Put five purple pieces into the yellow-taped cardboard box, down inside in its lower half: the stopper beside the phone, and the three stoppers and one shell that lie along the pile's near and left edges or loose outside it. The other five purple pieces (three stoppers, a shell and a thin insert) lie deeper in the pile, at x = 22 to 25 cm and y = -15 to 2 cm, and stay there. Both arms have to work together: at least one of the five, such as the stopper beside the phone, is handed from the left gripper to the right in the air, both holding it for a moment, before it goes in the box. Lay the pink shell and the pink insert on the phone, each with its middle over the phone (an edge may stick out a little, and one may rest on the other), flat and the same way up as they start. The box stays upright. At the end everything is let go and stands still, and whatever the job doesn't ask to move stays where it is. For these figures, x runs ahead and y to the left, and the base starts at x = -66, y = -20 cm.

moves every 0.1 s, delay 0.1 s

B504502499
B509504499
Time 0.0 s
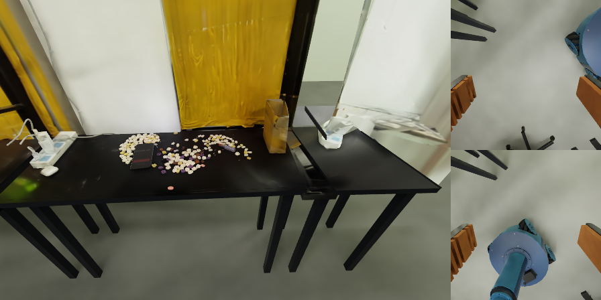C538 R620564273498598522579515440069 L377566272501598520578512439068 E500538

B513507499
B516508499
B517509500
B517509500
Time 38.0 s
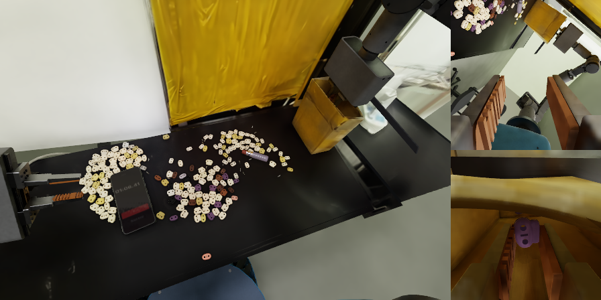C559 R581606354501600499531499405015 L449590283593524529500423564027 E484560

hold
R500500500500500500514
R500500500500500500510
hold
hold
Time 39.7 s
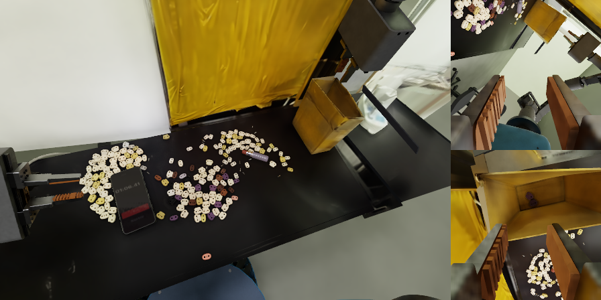C559 R577582357509599506513505401026 L449590283593524529500423564027 E484560

hold
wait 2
R495502500
R480510499501499499500
R461521497501497498500
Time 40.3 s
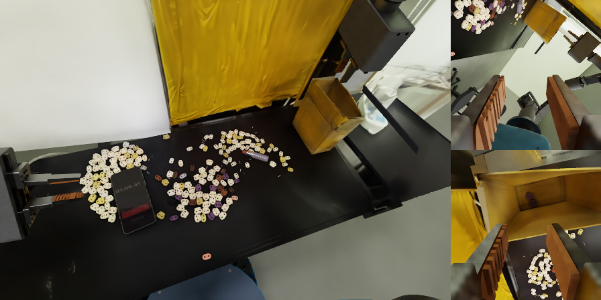C559 R575584357510599507512505401026 L449590283593524528500423564027 E484560

R443531492501496498500
R427539484501495498500
R415546472501493499500
R407552457500493501500
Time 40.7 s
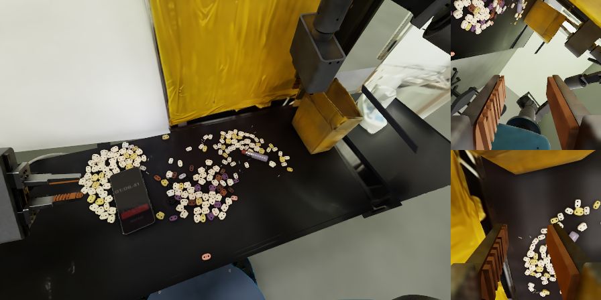C559 R549598351512599509518507402026 L449590283593524529500423564027 E484560

R403554440499492504500
R406551426497491505500
R414546416495492506500
R423537409495493507500
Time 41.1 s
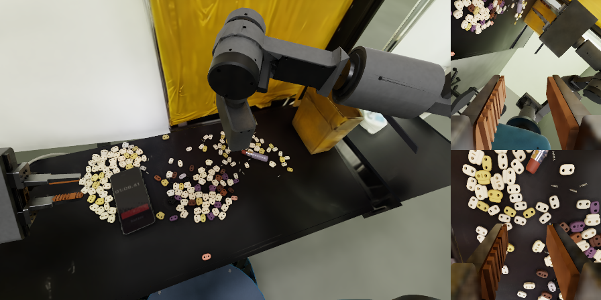C559 R505622319503600506528505404026 L449590283593524529500423564027 E484560

R435528410494493508500
R450519420494494507500
R465511437495496505500
R480505462496498503500
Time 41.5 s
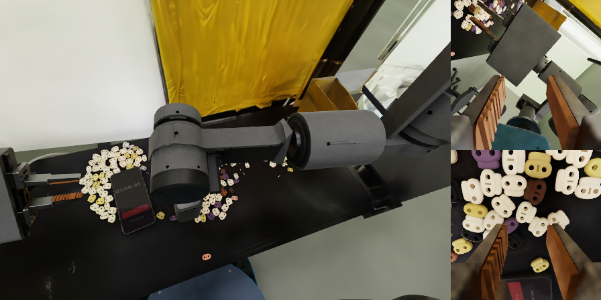C559 R483631285493600498535501406026 L449590283593524529500423564027 E484560

R493502486
R499501497
hold
hold
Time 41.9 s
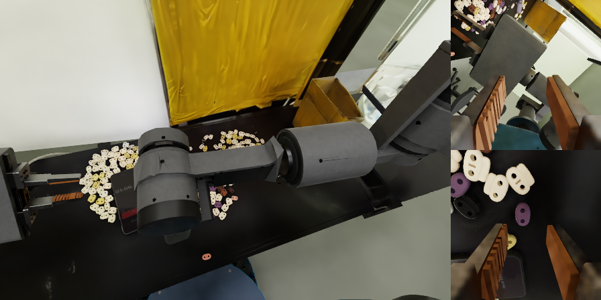C559 R481631281492600496536499407026 L449590283593524529500423564027 E484560

hold
R500503501500500500493
R500507501500500500493
R500508501
R500508502
R500509501
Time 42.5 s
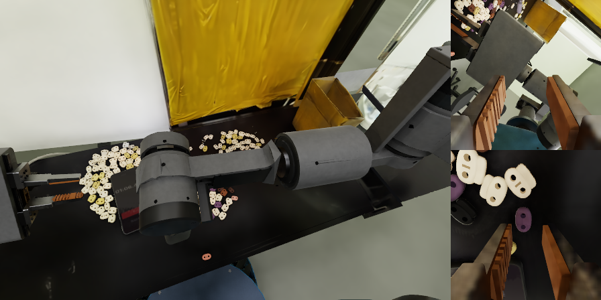C559 R481634281492600496536499407020 L449590283593524529500423564027 E484560

R500509500
R500506499
R500503500
R500503500
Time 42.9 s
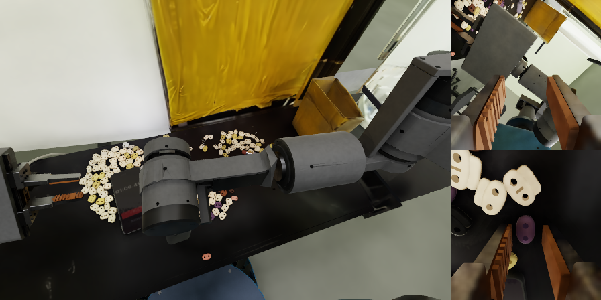C559 R481637281492600496536499407020 L449590283593524529500423564027 E484560

R500502500500500500489
R500500500500500500489
hold
hold
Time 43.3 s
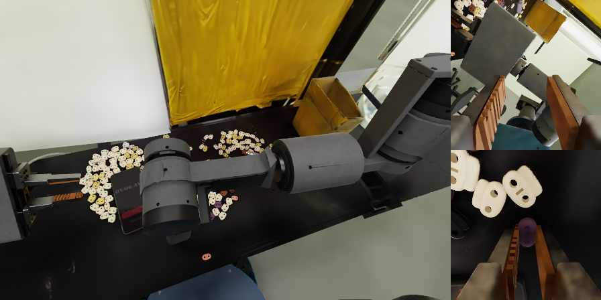C559 R481638282492600496536499407011 L449590283593524529500423564027 E484560

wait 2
R500494500
R500488500
R500491501
R500491501
R500488500
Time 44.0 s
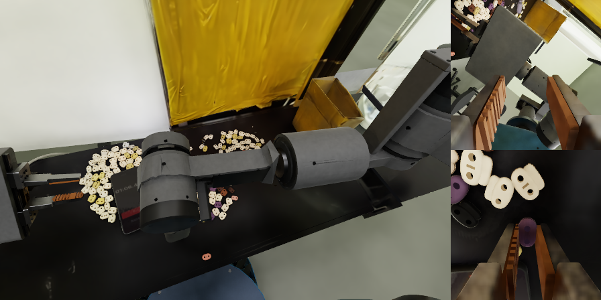C559 R481634282492600497536500407011 L449590283593524529500423564027 E484560

R500492500
R500497500
hold
hold
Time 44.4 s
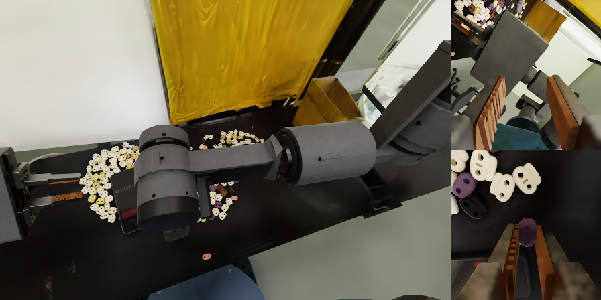C559 R481631282492600497536500407011 L449590283593524529500423564027 E484560

hold
R505499510501500499500
R519495536504502497500
R539488567506504494500
R559478589506505492500
R578465600506507491500
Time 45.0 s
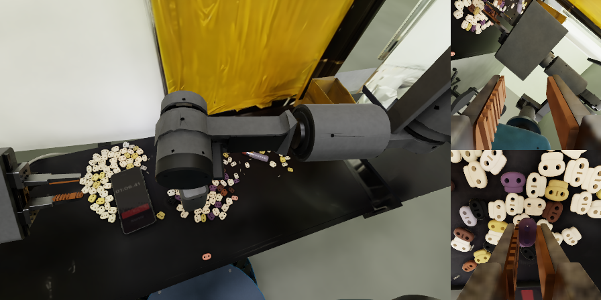C559 R493628302498600503534503406011 L449590283593524529500423564027 E484560

R594454600506509491500
R605445589504510493500
R609440571501510495500
R606441550499509498500
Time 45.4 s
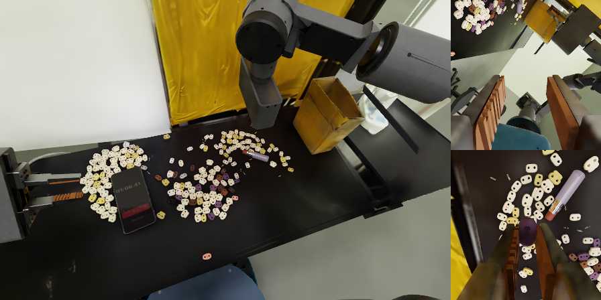C559 R533607343512599509524506403011 L449590283593524529500423564027 E484560

R597446531498508500500
R581456517498506502500
R560468507499504503500
R536481502499503502500
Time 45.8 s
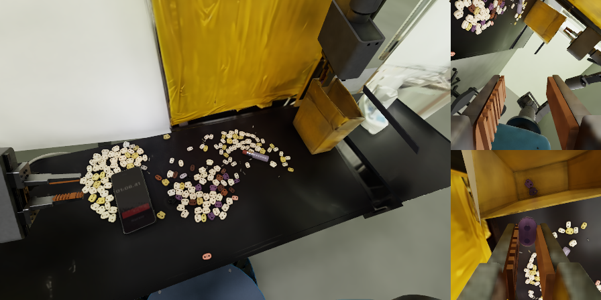C559 R571586356512599505514504401011 L449590283593524529500423564027 E484560

R513494501
hold
hold
hold
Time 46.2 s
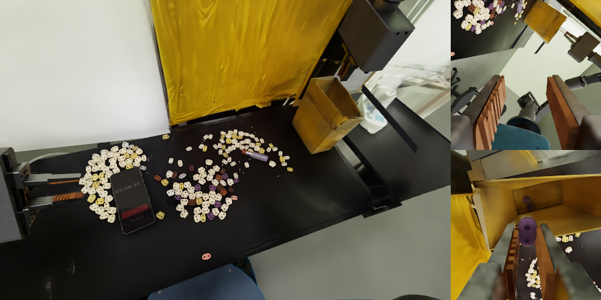C559 R578583357511599504512503401010 L449590283593524529500423564027 E484560

hold
R502515500499496502500
R505547498497488506500
R507568492496484509500
R507555489496489507500
R505525494498496503500
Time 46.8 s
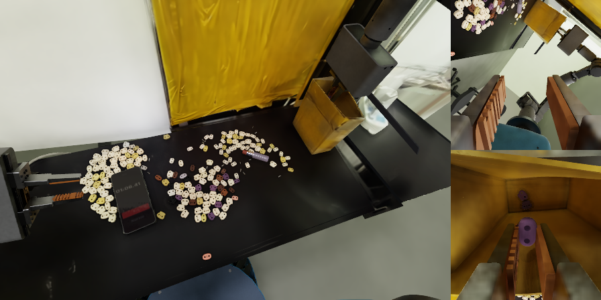C559 R579602354502600501529500404011 L449590283593524528500423564027 E484560

R502505499
hold
hold
hold
R500500500500500500514
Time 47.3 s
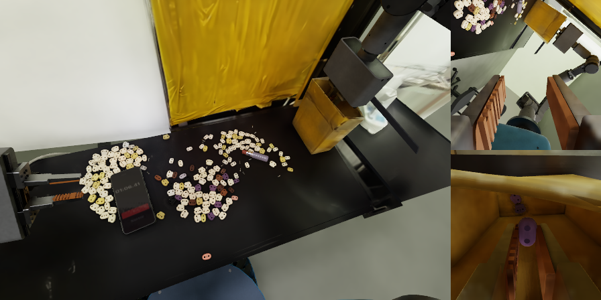C559 R580606353501600500531500405011 L449590283593524529500423564027 E484560

R500500500500500500514
hold
hold
hold
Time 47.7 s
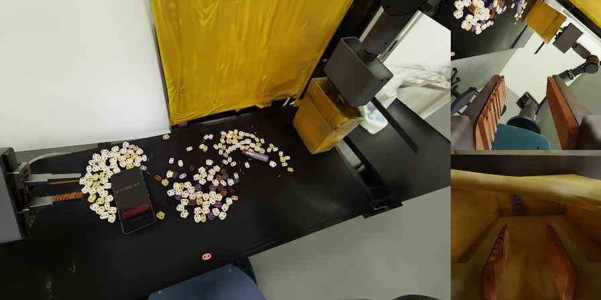C559 R580606353501600500531500405024 L449590283593524529500423564027 E484560

hold
hold
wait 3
R498486504501500498500
R492453511503498494500
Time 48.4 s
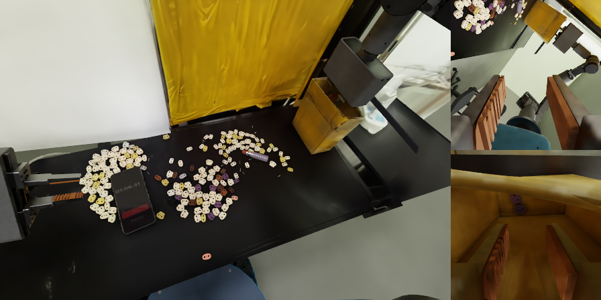C559 R580605354501600500531500405024 L449590283593524528500423564027 E484560

R487429512505497492500
R488441506505497494500
R494475501502498498500
R498495500
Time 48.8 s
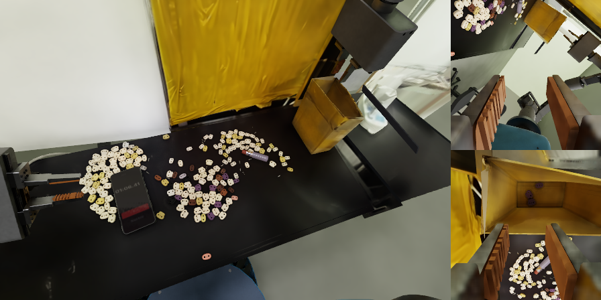C559 R575582357509599506536503407024 L449590283593524529500423564027 E484560

hold
hold
hold
R492505498500497499500
R471519492499489496500
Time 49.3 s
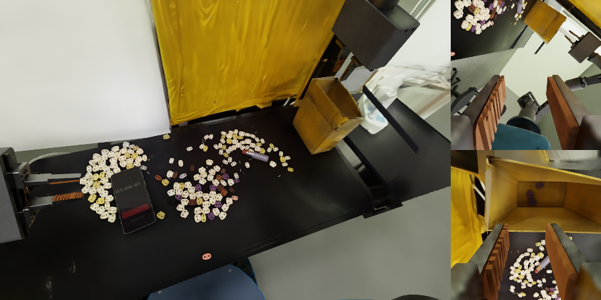C559 R575582357509599506536503407024 L449590283593524529500423564027 E484560

R446537480498477494500
R424554463497467493500
R410565442495460494500
R405570417492455496500
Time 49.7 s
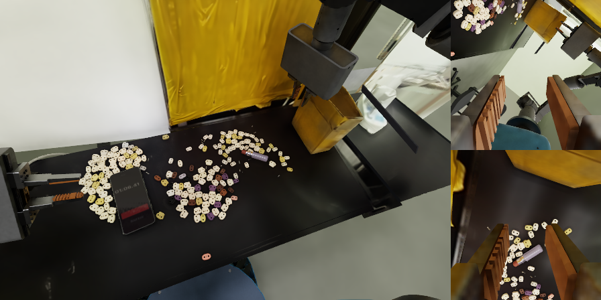C559 R550600344515599507568495427024 L449590283593524529500423564027 E484560

R409567393490453500500
R419557375489453504500
R436542370488456506500
R454526379488463507500
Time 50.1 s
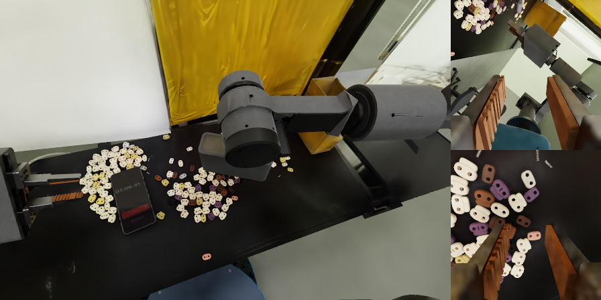C559 R511628290508600500600492498024 L449590283593524529500423564027 E484560

R471513403490473507500
R486504441494484505500
R495501478497495502500
R499500497
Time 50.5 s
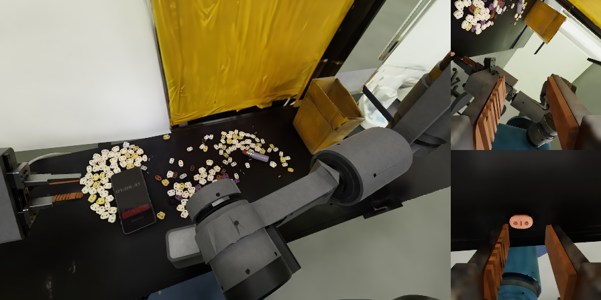C559 R504631262502600492597500525024 L449590283593524529500423564027 E484560

hold
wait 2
R500504499500500500506
R499508499500501500506
R499509499
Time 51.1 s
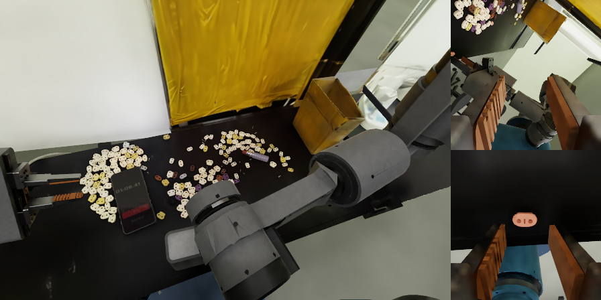C559 R503632261502600491597500525029 L449590283593524529500423564027 E484560

R499508498500502500500
R500508498
R500508500
R500506500
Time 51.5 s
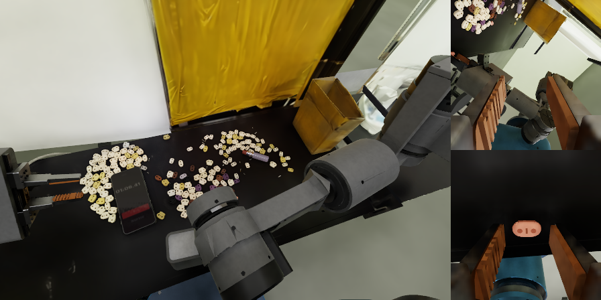C559 R503636261501600491598501522030 L449590283593524529500423564027 E484560

R500504500
R500503500
R501501500500500500484
R501500500500500500484
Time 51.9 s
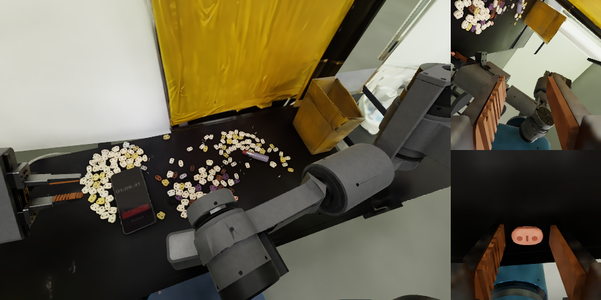C559 R503638261502600491598500522024 L449590283593524529500423564027 E484560

R500500500500500500495
hold
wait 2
R500494501500500500506
R499489502
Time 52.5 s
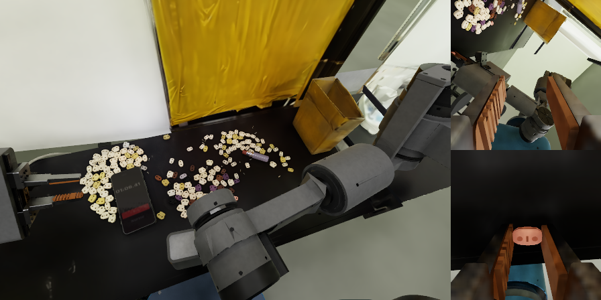C559 R503637262502600491598500522018 L449590283593524529500423564027 E484560

R499491502
R499491502
R499488502
R500491502
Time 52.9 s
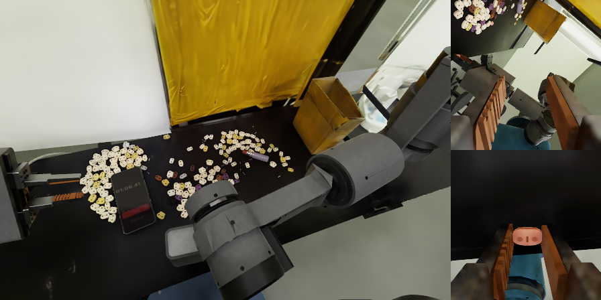C559 R503632263502600491597500522018 L449590283593524529500423564027 E484560

R500497501
hold
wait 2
R495501502500503500500
R482502506498512502500
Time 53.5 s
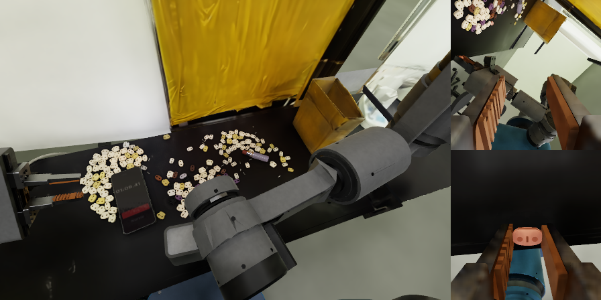C559 R503631263502600491598500521018 L449590283593524529500423564027 E484560

R466502512495523505500
R455502520494531506500
R448502528493537507500
R446500534492539508500
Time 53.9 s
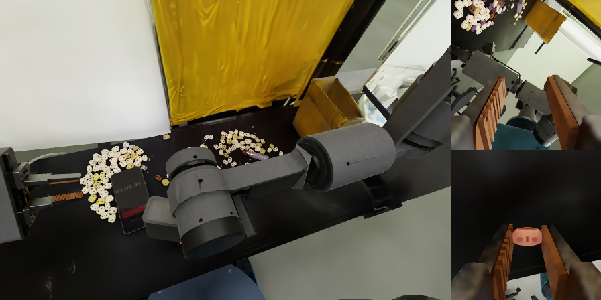C559 R487632270490598486598507482018 L449590283593524529500423564027 E484560

R450499539493538508500
R456497538493533508500
R468496533495525507500
R482497520497515504500
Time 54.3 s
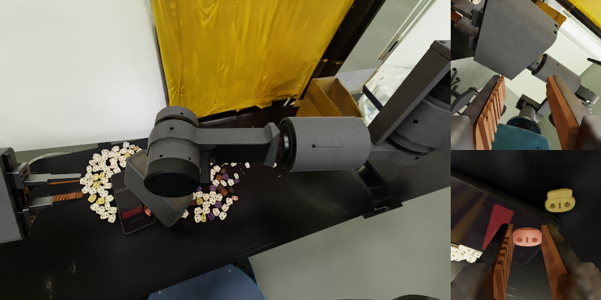C559 R466632286470594486573513433018 L449590283593524529500423564027 E484560

R494499507499505501500
hold
hold
hold
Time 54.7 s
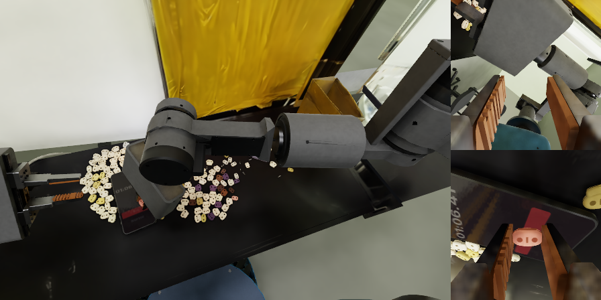C559 R463631289467593487566513426018 L449590283593524529500423564027 E484560

hold
R499504500
R499507501
R500507500
R500503500
R500502500
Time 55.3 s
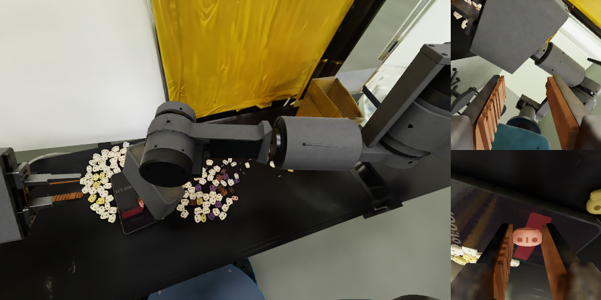C559 R463633289467593486566512426018 L449590283593524529500423564027 E484560

R500503500
R500503500500500501514
R500501500500500501507
hold
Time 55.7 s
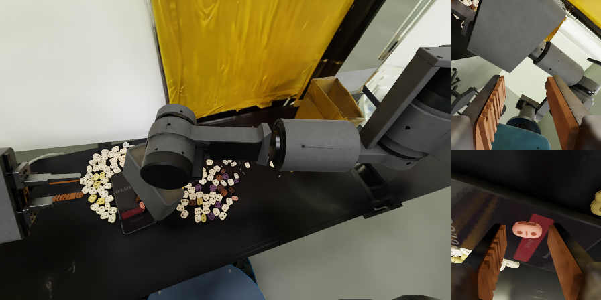C559 R462634288466593486566513426027 L449590283593524529500423564027 E484560

hold
hold
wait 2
R500494500
R500489500
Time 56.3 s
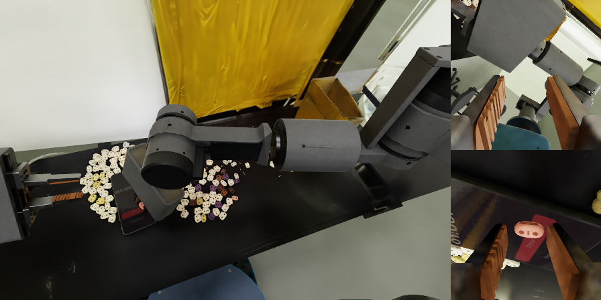C559 R462633289466593487566514426026 L449590283593524529500423564027 E484560

R500488500
R500487500
R500492501
R500498501
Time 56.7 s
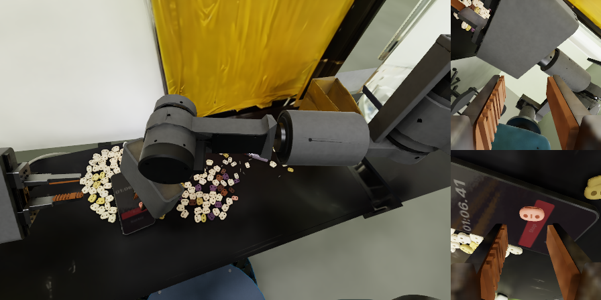C559 R462629289466593487566514426026 L449590283593524529500423564027 E484560

hold
hold
R502501500500501499500
R509502501499504497500
R519503503498507495500
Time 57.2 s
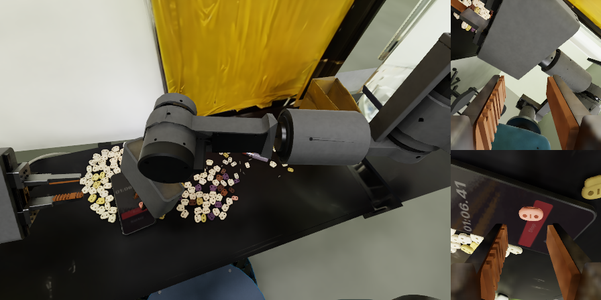C559 R463629288467593487565512425026 L449590283593524529500423564027 E484560

R528504506497510494500
R536505507497513492500
R542505508498516491500
R546505508498517490500
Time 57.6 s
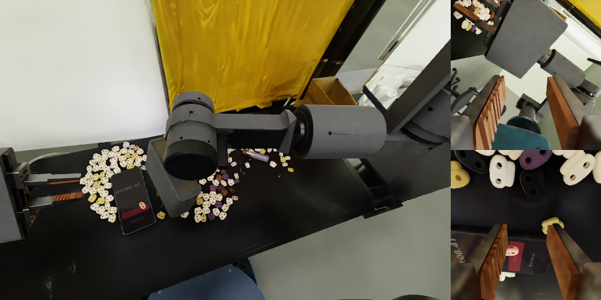C559 R476631291475596488551502414026 L449590283593524529500423564027 E484560

R551504509499518490500
R552503507500519490500
R552502507501519490500
R551501505502519491500
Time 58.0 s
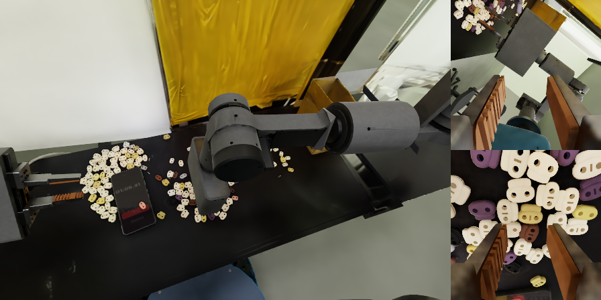C559 R498632294488599493524496403026 L449590283593524529500423564027 E484560

R546500504502518493500
R541499503502515494500
R534499503502512495500
R525499502502510496500
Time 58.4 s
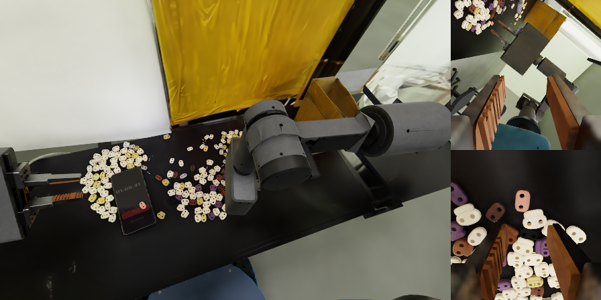C559 R519632296498600498496498400026 L449590283593524529500423564027 E484560

R514500501501506498500
R505500500
hold
hold
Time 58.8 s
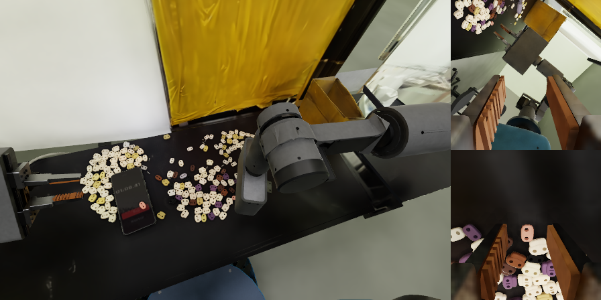C559 R522632296500600499491499400026 L449590283593524529500423564027 E484560

hold
hold
R500504500500500500492
R500507500500500500492
R500508499
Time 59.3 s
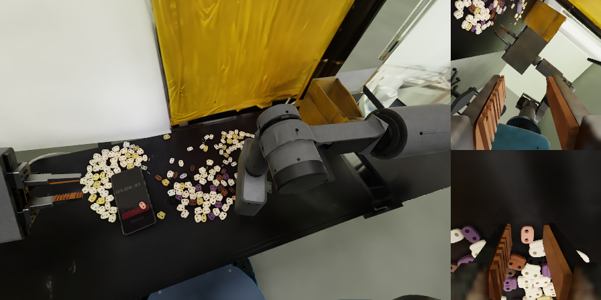C559 R522633296500600499491499400020 L449590283593524529500423564027 E484560

R500509499
R500509499
R500509500
R500506500
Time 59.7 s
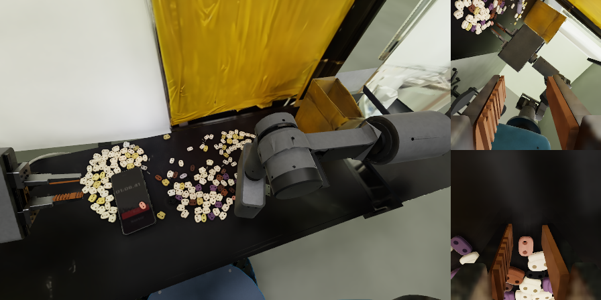C559 R523636296500600499491499400019 L449590283593524529500423564027 E484560

R500503500
R500503500
R498502500
R496500500
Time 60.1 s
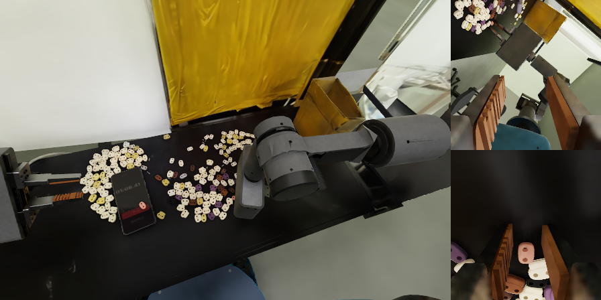C559 R523638296500600500491500400019 L449590283593524528500423564027 E484560

R495500500
R494500501
R496500501500500500490
R498501500500500500490
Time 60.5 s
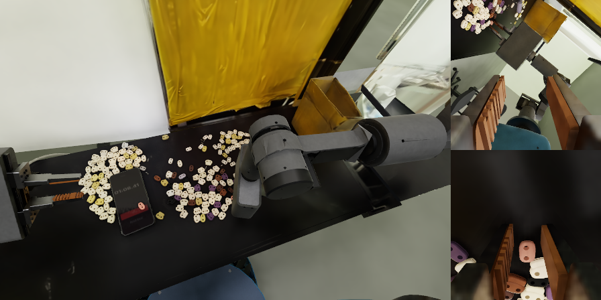C559 R524639295501600499490499401014 L451591283593524527501423564027 E484560

R500500500500500500500 B500500500
R500500500 B500500500
R495501501
R498501499
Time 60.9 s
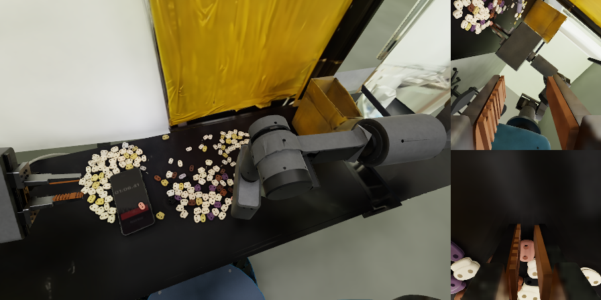C559 R522638296501600499490499400009 L449590283593524529500423564027 E484560

hold
hold
R499494501500500501500
R497488501
R498492500
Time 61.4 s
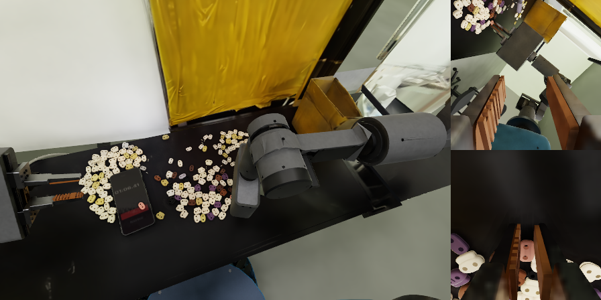C559 R521636296500600499490499400009 L449590283593524529500423564027 E484560

R498492501501499501500
R497488501
R498492501
R499498500
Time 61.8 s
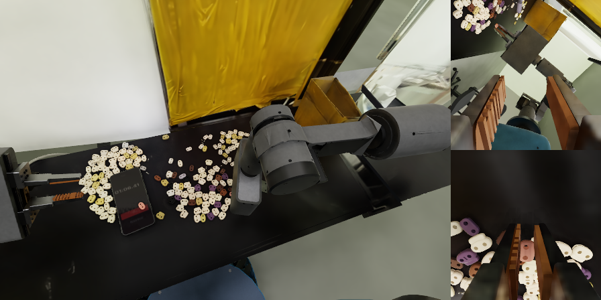C559 R520632297499600500491500400009 L449590283593524529500423564027 E484560

hold
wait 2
R492501499
R472502496499500504500
R447503491498499508500
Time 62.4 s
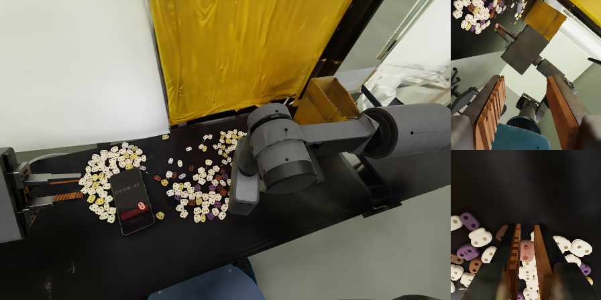C559 R515632296497600500491500400009 L449590283593524529500423564027 E484560

R429503484497499510500
R420501477497499511500
R420499471497499512500
R428497469497499511500
